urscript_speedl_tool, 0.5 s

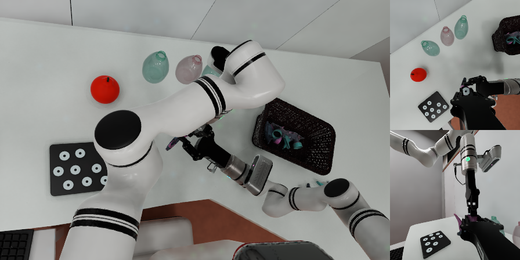R 219 681 196, -87 -11 48, 49 0 87, 31. L 213 658 200, 2 100 -1, 87 -2 -49, 24. Camera 861, 32 91 28, 94 -34 0

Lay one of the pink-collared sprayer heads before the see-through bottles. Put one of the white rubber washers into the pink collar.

speedl(in_tool([0.000, 0.000, 0.000, 0.00, 0.00, 0.00]), a=5) # right
rq_move(255) # right
speedl(in_tool([0.000, -0.001, 0.000, 0.00, 0.00, 0.00]), a=5) # left
rq_move(93) # left
